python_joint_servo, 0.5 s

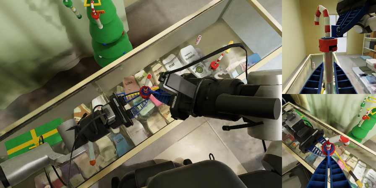R joints -68 -68 10 -138 -97 85 -60, 317 -54 343, 41 57 -71, 83 -56 2, 4. L joints -62 74 -86 -121 -121 39 -94, 337 -19 266, 25 -95 18, -97 -26 0, 22. Camera 186 31 910, 25 -6 -97, -25 -97 0
right.servo_j([-1.193, -1.194, 0.176, -2.401, -1.693, 1.486, -1.056])
right.gripper.move(0.004)
left.servo_j([-1.074, 1.285, -1.505, -2.103, -2.114, 0.672, -1.637])
left.gripper.move(0.022)

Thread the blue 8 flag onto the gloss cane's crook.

right.servo_j([-1.193, -1.194, 0.176, -2.402, -1.693, 1.486, -1.056])
right.gripper.move(0.030)
left.gripper.move(0.000)
